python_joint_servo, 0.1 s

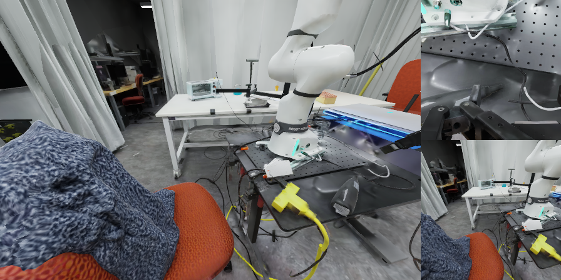R joints -159 1 -76 -148 12 115 16, 196 -212 130, -17 54 -83, 98 20 -6, 88. Camera -416 -478 390, 14 87 -48, 98 -19 -5
arm.servo_j([-2.777, 0.015, -1.328, -2.584, 0.204, 2.006, 0.284])
arm.gripper.move(0.088)

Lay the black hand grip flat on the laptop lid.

arm.servo_j([-2.871, -0.051, -1.566, -2.714, 0.244, 2.223, 0.556])
